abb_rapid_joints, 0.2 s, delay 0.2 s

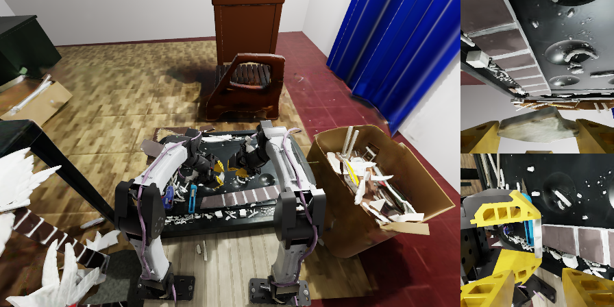R joints 7 108 102 -78 -44 11, 355 -36 154, -1 70 -71, -2 -71 -70, 37. L joints -10 108 92 -67 43 -105, 353 18 111, -3 -68 -73, 100 1 -4, 55. Camera -58 -45 754, 64 3 -77, 3 -100 -2
T_ROB_R: MoveAbsJ [7.3,107.7,101.8,-77.6,-44.1,10.5], vmax, fine, tool0;
T_ROB_R: g_MoveTo 37.0;
T_ROB_L: MoveAbsJ [-10.3,107.7,92.5,-67.3,42.5,-104.5], vmax, fine, tool0;
T_ROB_L: g_MoveTo 54.9;

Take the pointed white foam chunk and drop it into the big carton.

T_ROB_R: MoveAbsJ [7.3,107.6,101.8,-77.6,-44.1,10.5], vmax, fine, tool0;
T_ROB_R: g_MoveTo 36.8;
T_ROB_L: MoveAbsJ [-10.2,106.3,92.2,-66.8,43.8,-104.8], vmax, fine, tool0;
T_ROB_L: g_MoveTo 50.2;
